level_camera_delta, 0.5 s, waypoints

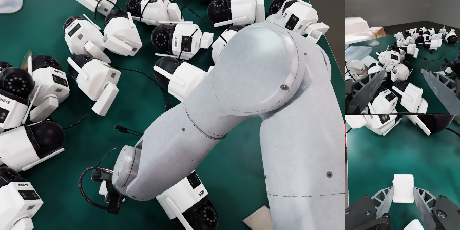R -162 749 152, -41 91 7, 18 0 98, 35. L -454 504 120, 23 55 80, 96 3 -29, 83. Camera 816, 0 90 44, 100 0 0

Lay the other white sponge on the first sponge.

R501512500500500500465 L500500500500500500501
